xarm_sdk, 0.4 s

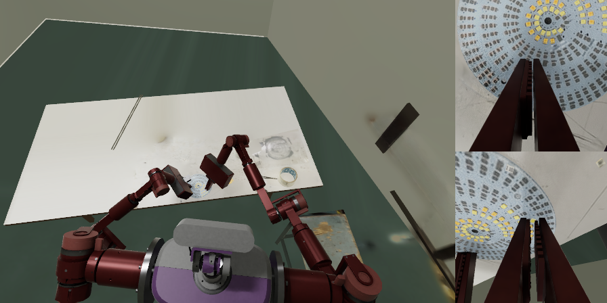R 454 92 24, -38 32 -87, -63 -78 -1, 2. L 450 189 18, 28 -33 -90, -77 -64 0, 0. Camera -92 -26 1171, 56 3 -83, 10 -99 3
right.set_servo_cartesian([453.7, 92.3, 24.0, -179.2, 29.8, -38.7])
right.set_gripper_position(21)
left.set_servo_cartesian([450.2, 189.2, 17.7, -179.9, -25.4, -50.1])
left.set_gripper_position(0)

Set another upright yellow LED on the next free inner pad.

right.set_servo_cartesian([443.7, 96.9, 25.1, -179.5, 30.2, -35.8])
right.set_gripper_position(0)
left.set_servo_cartesian([450.0, 189.4, 17.8, -180.0, -25.4, -50.2])
